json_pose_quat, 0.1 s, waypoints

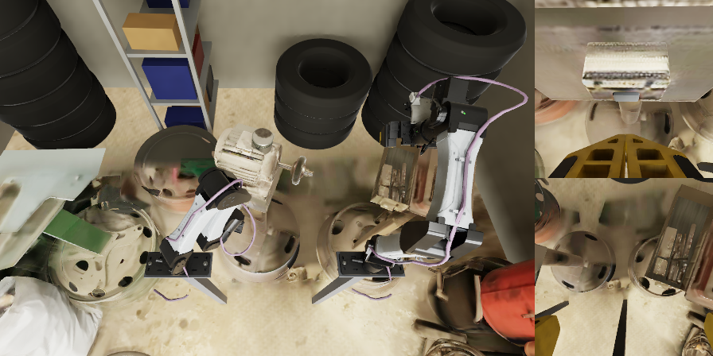R 278 -359 1482, 47 -1 -88, -1 -100 0, 94. L 219 141 1094, 73 -23 -64, -30 -95 0, 0. Camera -199 35 2120, 48 -1 -87, -1 -100 1
{"right": {"position": [0.278, -0.359, 1.482], "rotation": [0.001, 0.971, -0.007, 0.240], "gripper": 0.094}, "left": {"position": [0.219, 0.141, 1.094], "rotation": [0.063, 0.895, -0.139, 0.418], "gripper": 0.000}}

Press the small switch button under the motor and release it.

{"left": {"position": [0.225, 0.138, 1.089], "rotation": [0.059, 0.899, -0.139, 0.412]}}
